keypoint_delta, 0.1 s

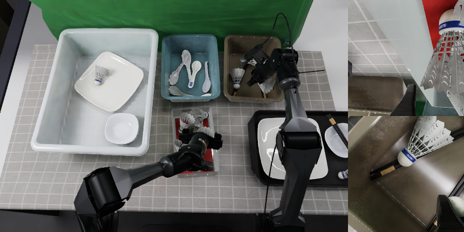R 269 893 529, -11 95 30, 77 -11 63, 18. L 66 922 314, 22 78 59, -97 10 23, 78. Camera 1016, -4 92 39, 100 4 0

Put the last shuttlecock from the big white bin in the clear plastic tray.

R497499499504500503497501497 L488481499498501502507492506
